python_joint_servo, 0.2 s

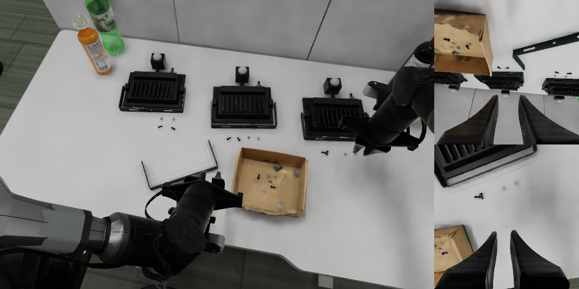R joints 7 107 -77 -3 65 16, 359 -281 121, 2 -1 -100, -19 -98 0, 14. L joints -78 98 -49 66 53 54, 220 27 135, 73 -5 -69, -1 100 -9, 23. Camera 13 -28 705, 45 9 -89, 19 -98 0
right.servo_j([0.116, 1.861, -1.341, -0.045, 1.136, 0.286])
right.gripper.move(0.014)
left.servo_j([-1.366, 1.702, -0.857, 1.154, 0.924, 0.934])
left.gripper.move(0.023)

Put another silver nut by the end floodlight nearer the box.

right.servo_j([0.123, 1.843, -1.323, -0.043, 1.145, 0.279])
left.servo_j([-1.370, 1.691, -0.857, 1.145, 0.940, 0.946])
left.gripper.move(0.024)
